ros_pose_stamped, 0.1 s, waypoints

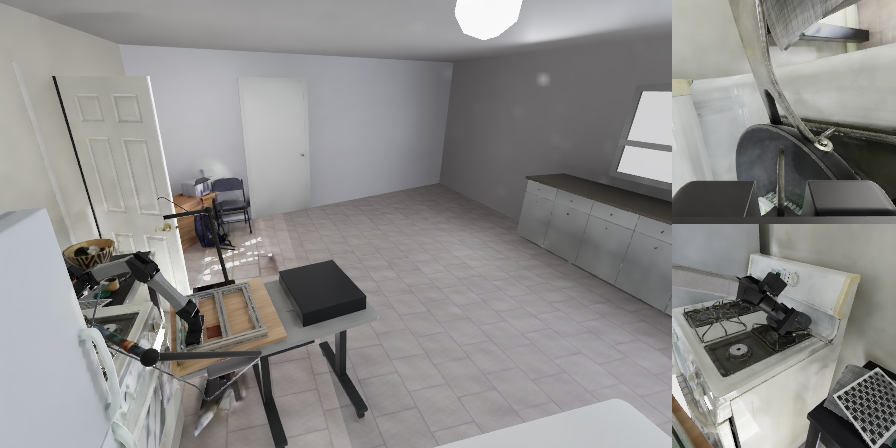R 598 -89 102, 74 -15 -66, -64 15 -75, 4. Camera -344 1457 1047, -23 -90 -38, -97 25 0
pose: {position: {x: 0.5985, y: -0.0894, z: 0.1016}, orientation: {x: -0.572, y: 0.709, z: -0.316, w: 0.264}}
gripper: {position: 0.0045}

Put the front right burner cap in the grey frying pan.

pose: {position: {x: 0.6055, y: -0.0844, z: 0.0953}, orientation: {x: -0.575, y: 0.707, z: -0.318, w: 0.263}}
gripper: {position: 0.0000}
